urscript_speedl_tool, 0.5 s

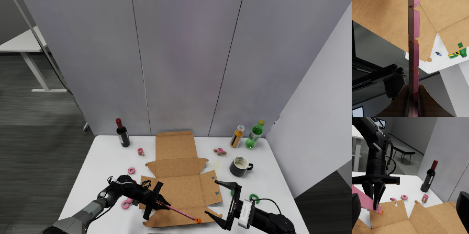R 137 618 219, -90 2 44, 41 -28 87, 99. L -34 770 238, 75 65 -12, 37 -27 89, 8. Camera 945, 1 71 71, 100 -1 0

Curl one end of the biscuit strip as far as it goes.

speedl(in_tool([0.002, -0.001, 0.013, 0.02, 0.01, -0.02]), a=5) # right
rq_move(0) # right
speedl(in_tool([0.000, -0.001, 0.000, 0.00, 0.00, 0.00]), a=5) # left
rq_move(255) # left
